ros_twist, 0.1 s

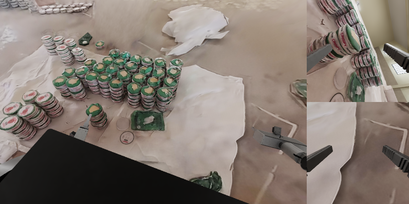R 657 -386 162, 75 1 -67, 2 -100 1, 92. L 398 489 176, 94 31 -14, 25 -38 89, 92. Base. Head 20 52. Camera 142 23 848, 58 22 -78, 34 -94 -1

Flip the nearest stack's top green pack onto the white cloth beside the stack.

right_twist: {linear: {x: 0.000, y: 0.000, z: 0.000}, angular: {x: 0.00, y: 0.00, z: 0.00}}
right_gripper: {position: 0.092}
left_twist: {linear: {x: 0.018, y: 0.013, z: -0.029}, angular: {x: -1.91, y: -0.95, z: 0.14}}
left_gripper: {position: 0.092}
cmd_vel: {linear: {x: 0.000, y: 0.000}, angular: {z: 0.00}}
head: {pan: 0.00, tilt: 0.00}
